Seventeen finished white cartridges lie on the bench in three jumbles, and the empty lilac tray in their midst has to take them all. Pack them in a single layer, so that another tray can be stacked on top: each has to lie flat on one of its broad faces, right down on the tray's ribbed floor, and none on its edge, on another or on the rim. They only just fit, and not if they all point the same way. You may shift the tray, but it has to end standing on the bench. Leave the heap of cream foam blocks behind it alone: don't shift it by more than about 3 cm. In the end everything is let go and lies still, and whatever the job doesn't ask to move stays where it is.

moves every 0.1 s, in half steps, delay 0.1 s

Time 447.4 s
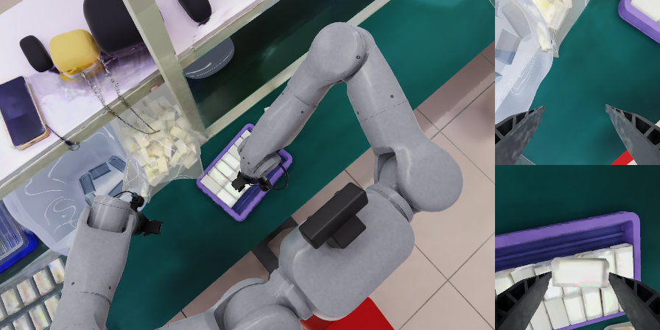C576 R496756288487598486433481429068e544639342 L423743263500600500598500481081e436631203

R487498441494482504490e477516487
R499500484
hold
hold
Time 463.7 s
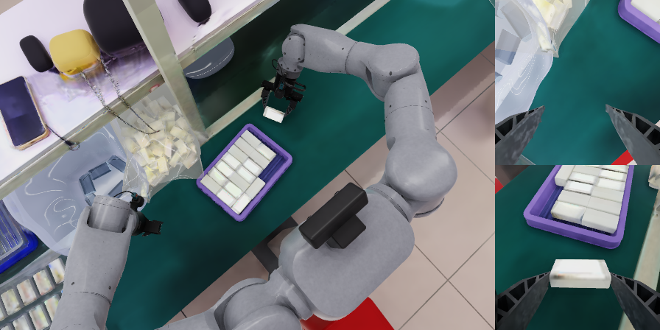C576 R524760362473580446410500544068e587669348 L423743263500600500598500481081e436631203

R506504502494506502490e504510496
hold
hold
hold
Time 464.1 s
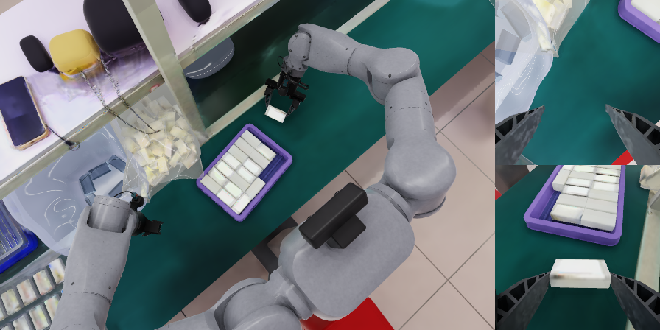C576 R525760362472579445411500546068e587672347 L423743263500600500598500481081e436631203

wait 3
R500512498
R500524498
R498530498
R500532498
R500522496
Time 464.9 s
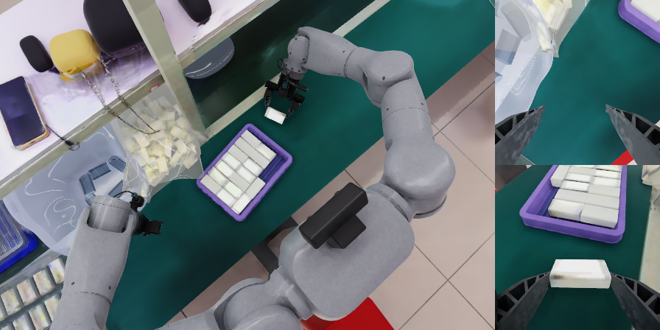C576 R524765362471579445411500546068e585674347 L423743263500600500598500481081e436631203

R502514498
R500510500
R502508500500500498516
R502504498500500500516
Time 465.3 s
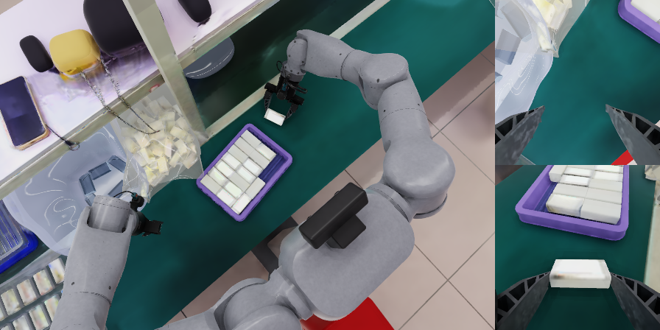C576 R524767362471579445411500546072e584675347 L423743263500600500598500481081e436631203

R502502500500500500511
Re498492504
hold
hold
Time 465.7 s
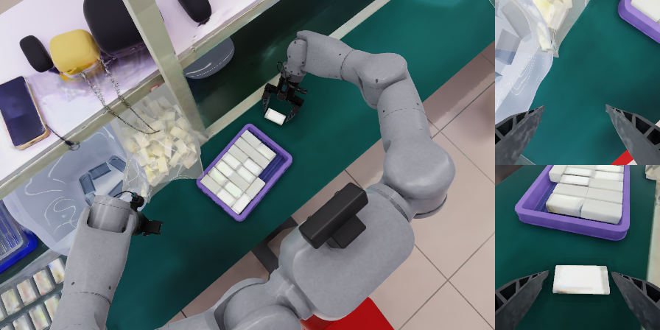C576 R524767362472579445411500546082e583675347 L423743263500600500598500481081e436631203

hold
hold
hold
R500474500
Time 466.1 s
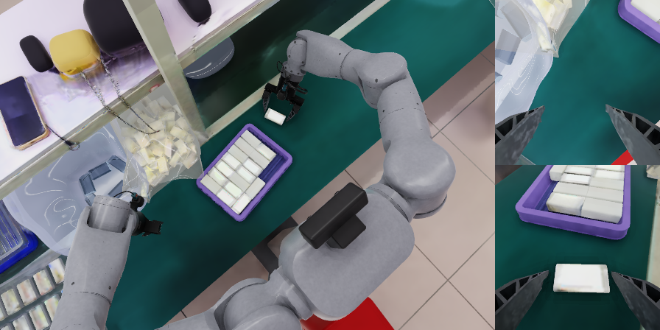C576 R525767362472579445411500546082e584673347 L423743263500600500598500481081e436631203

R498448500
R500426504
R502416504
R502444504
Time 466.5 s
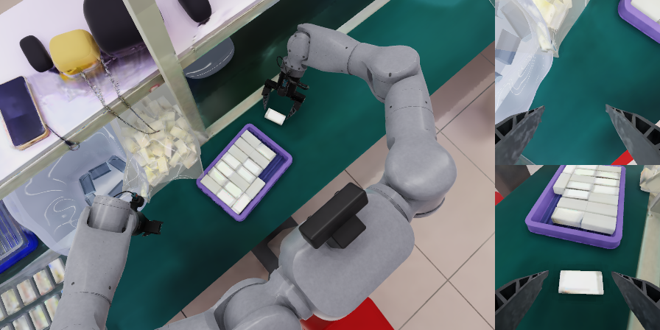C576 R524753361472579445411500546082e589668348 L423743263500600500598500481081e436631203

R502480506
hold
hold
hold
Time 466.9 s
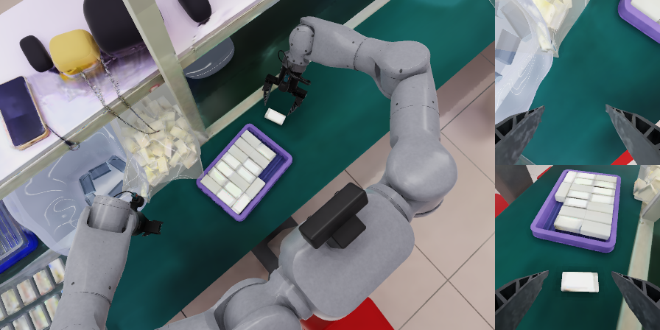C576 R524752362472579445411500546082e591666349 L423743263500600500598500481081e436631203

hold
R500502498502500498500e500496500
R494508492506500492500e496492502
R487514487511500483500e492484506
R483520483519498479500e488476509
R485524483527498479500e486470509
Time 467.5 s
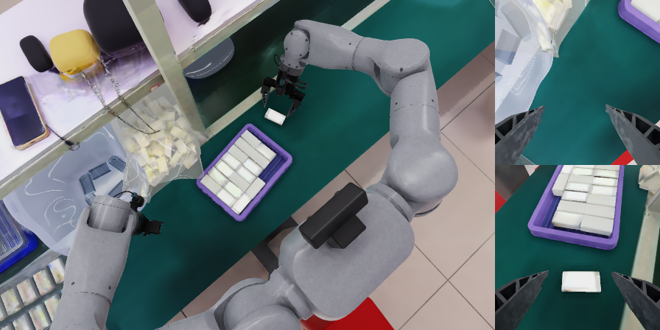C576 R522756360481587455412506548082e589662350 L423743263500600500598500481081e436631203

R491526488535496478500e486464509
R500526496539496478500e484462509
R504520504541494482500e484462507
R509514512541492486500e488464505
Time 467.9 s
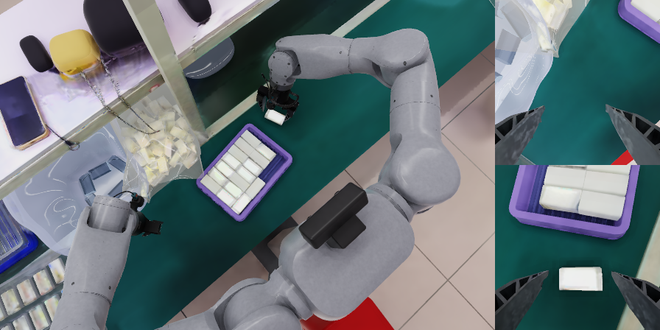C576 R523762360494597478413506549082e587657351 L423743263500600500598500481081e436631203

R509506516538492490500e490468504
R507500512528494495500e492474502
R504498506516496497500e496484502
R502498502508496500500e498494500
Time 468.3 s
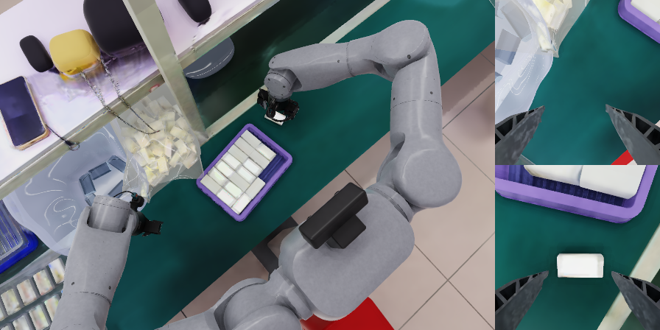C576 R525763363500600499412501547082e585652352 L423743263500600500598500481081e436631203

hold
hold
hold
hold
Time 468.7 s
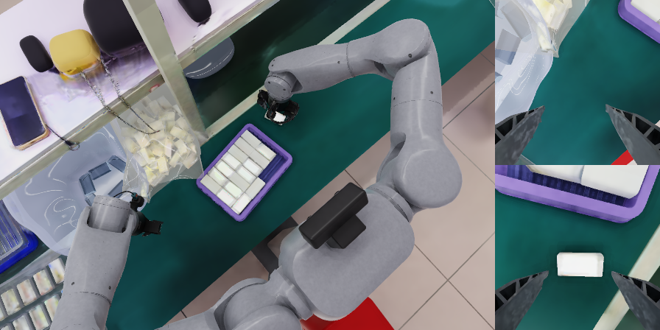C576 R525763363500600500411500546082e585651352 L423743263500600500598500481081e436631203

R500512502
R500524502
R500532498
R500532496
R500522496
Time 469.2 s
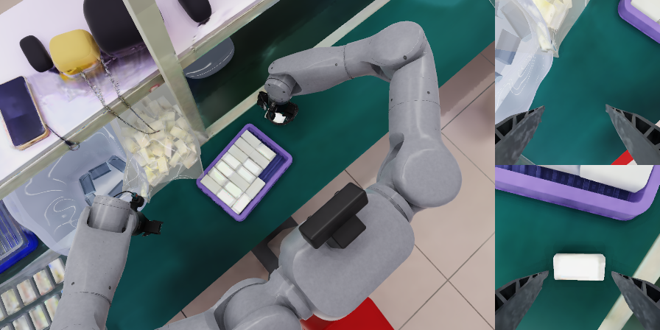C576 R525768364499600501411499546082e584653352 L423743263500600500598500481081e436631203

R500512498
R500508498
R500506498498500500476
R500504498498500500476
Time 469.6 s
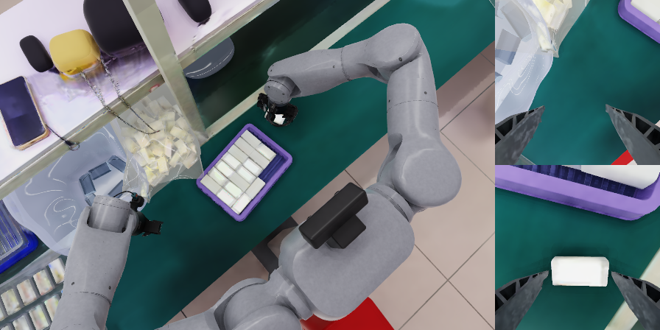C576 R525769363499600500411499546072e583654352 L423743263500600500598500481081e436631203

R498502500500500500487
R498502498500500500491
R498502498500500500491
R498502498500500500491
R498476498
R498452498
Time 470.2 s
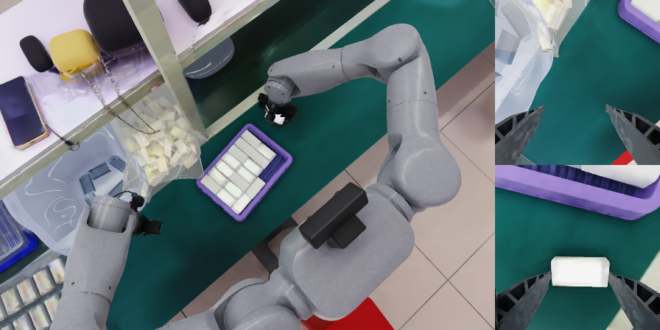C576 R525768363500600500411500546068e584653352 L423743263500600500598500481081e436631203

R487426485
R476414467
R479444475
R490480494
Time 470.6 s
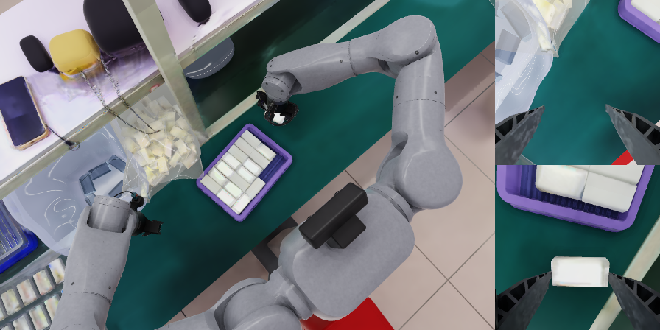C576 R522755359499600500411499546068e586648352 L423743263500600500598500481081e436631203

hold
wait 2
R498500494500494500490e498500500
R491506478500476502490e498502500
R484510455500454506490e498506500
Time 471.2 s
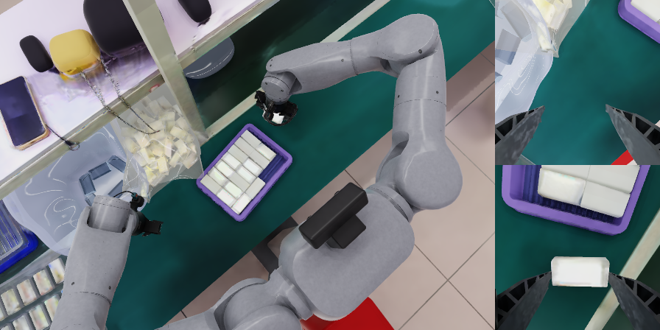C576 R522755358499600501408499539068e586648352 L423743263500600500598500481081e436631203

R477514427500436510490e498510500
R473514405499422512490e496512500
R477512385495414514490e496514500
R484506373495412514490e496514500
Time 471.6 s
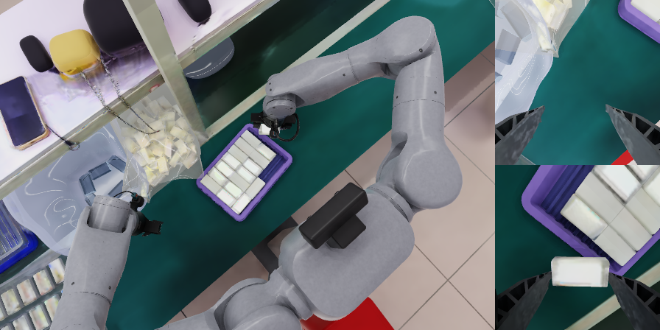C576 R517757341490600498401490486068e586650352 L423743263500600500598500481081e436631203

R496502370495414512490e496514500
R504496376492418510490e494514500
R511494393492430508490e496512500
R510492417494448508490e496510500
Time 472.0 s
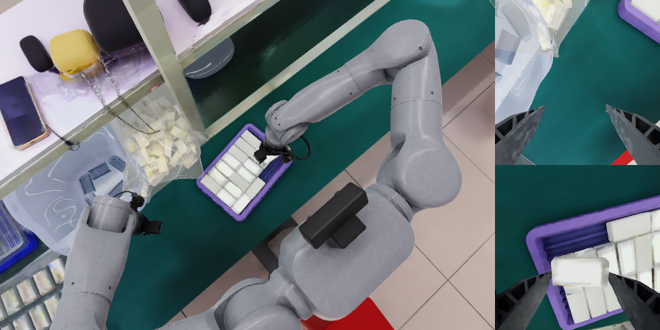C576 R517757317487598487427482435068e586652352 L423743263500600500598500481081e436631203

R508494448496468504490e498506500
R505498478498486500490e498504500
R500500494
hold
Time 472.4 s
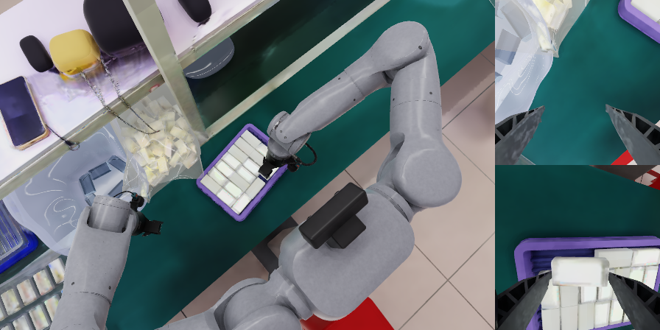C576 R518756311487598484437479426068e585653352 L423743263500600500598500481081e436631203

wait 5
R500512500502500502490
R500522500
R502528498
R502530500
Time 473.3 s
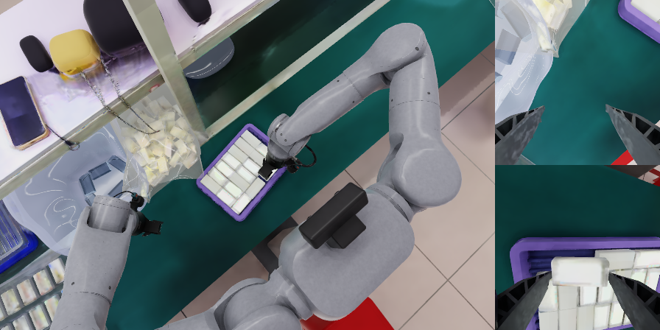C576 R518759311486598485437479425068e584655352 L423743263500600500598500481081e436631203

R502532500
R502528500
R500522502
R498516504
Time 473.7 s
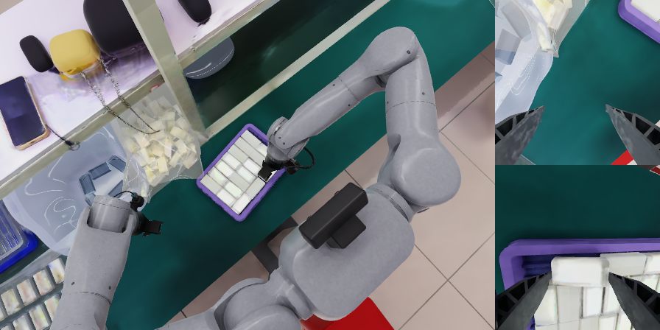C576 R518764311486598485437479425068e583657351 L423743263500600500598500481081e436631203

R498510502500502500514
R500504500500502500510
R500502500500500500505
hold
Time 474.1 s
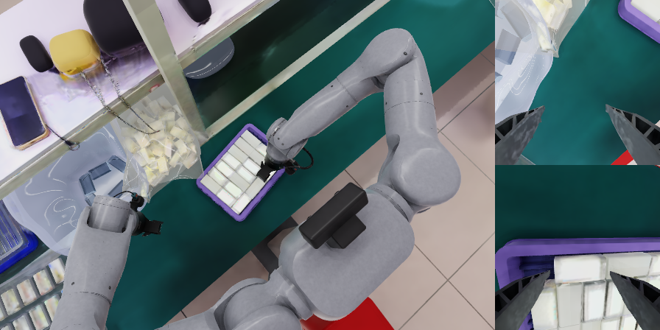C576 R518765311486598485437479425077e582658351 L423743263500600500598500481081e436631203

hold
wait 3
R500480502
R500462502
R498426500500500500506
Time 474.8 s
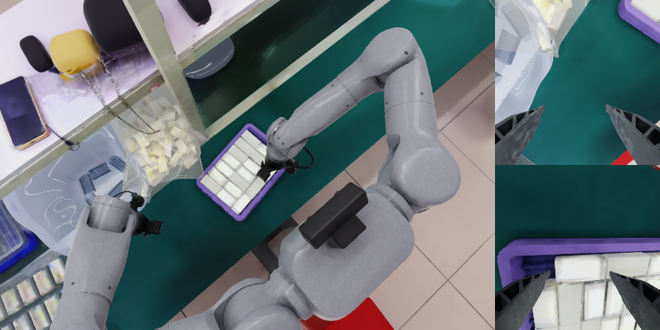C576 R518760311487598485437480425078e584655351 L423743263500600500598500481081e436631203

R498400502500500502506
R492430504
R494474506
R500496500
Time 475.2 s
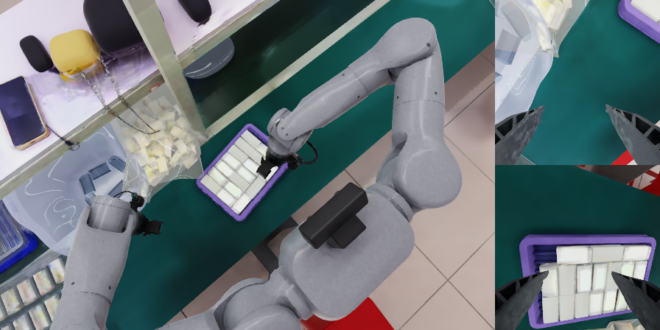C576 R518750312486598485437479425082e588650352 L423743263500600500598500481081e436631203

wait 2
R506496510500504498500e510500500
R518494545504514496500e536500494
R538490588508524494500e568500489
R566488621510534490500e597498477
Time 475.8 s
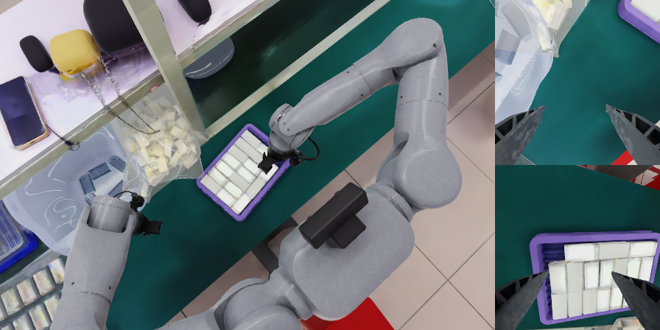C576 R522749320488599488431483429082e595650350 L423743263500600500598500481081e436631203

R591484638509542488500e612498465
R613480639509546488500e618498452
R628478626507544488500e613498443
R627478602506540490500e599498439
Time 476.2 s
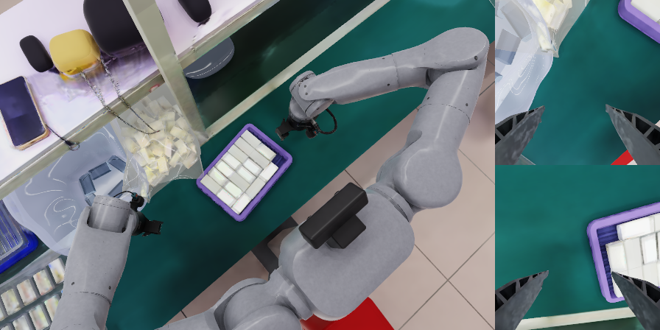C576 R543745346496600497414495450082e614650343 L423743263500600500598500481081e436631203

R606480575506532492500e576498446
R570486545504522494500e544500466
R531494519502510498500e519500485
R508500504
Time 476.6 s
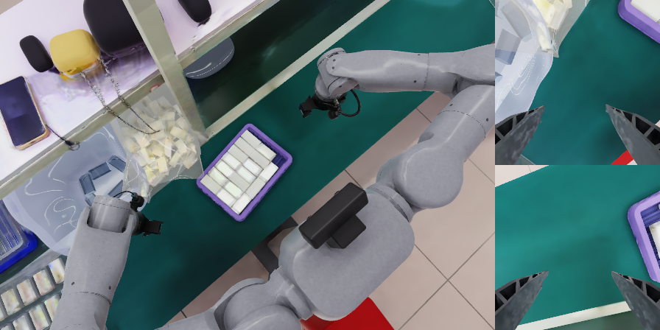C576 R558742356500600500407500464082e626649335 L423743263500600500598500481081e436631203

hold
hold
hold
hold
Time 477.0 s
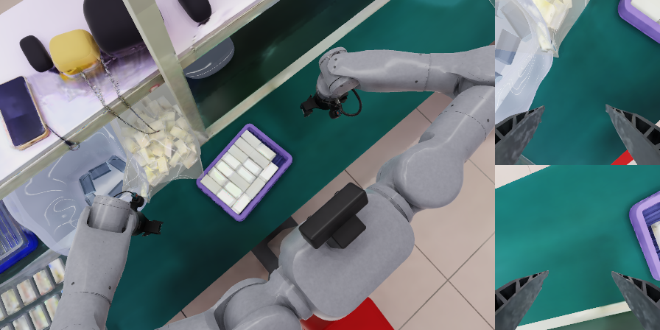C576 R558742356500600500407500464082e626649335 L423743263500600500598500481081e436631203

hold
hold
hold
hold
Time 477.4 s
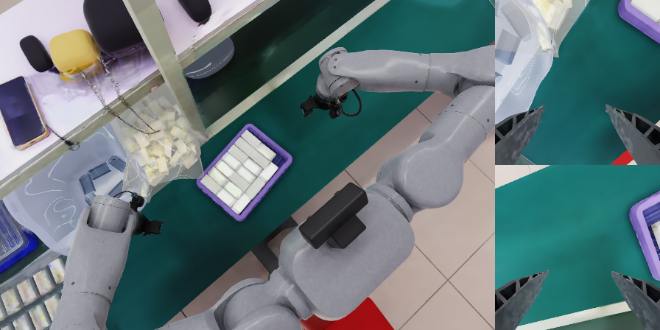C576 R558742356500600500407500464082e626649335 L423743263500600500598500481081e436631203

hold
hold
hold
hold
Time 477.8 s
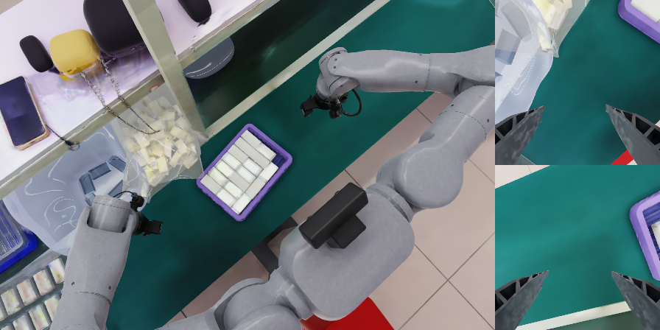C576 R558742356500600500407500464082e626649335 L423743263500600500598500481081e436631203

hold
hold
hold
hold
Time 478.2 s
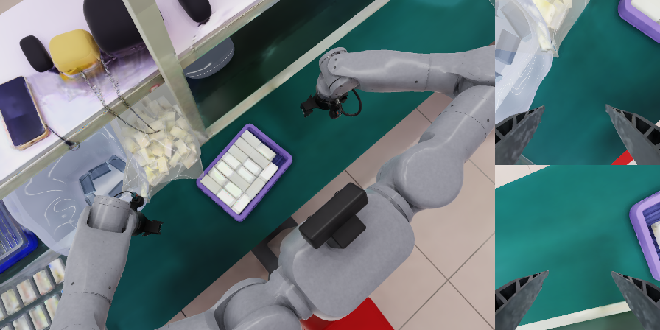C576 R558742356500600500407500464082e626649335 L423743263500600500598500481081e436631203

done
